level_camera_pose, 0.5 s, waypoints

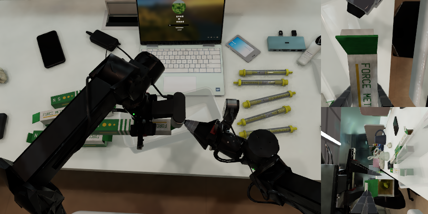R 22 653 280, -86 1 51, 1 100 0, 0. L -74 672 288, 17 99 -2, -3 -1 -100, 32. Camera 850, -6 89 45, 100 7 0
R506663320414501551501600500000 L481668322517599498497499400032

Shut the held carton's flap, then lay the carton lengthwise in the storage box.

R500661320414502551502600498000 L481668322517599498497499400027
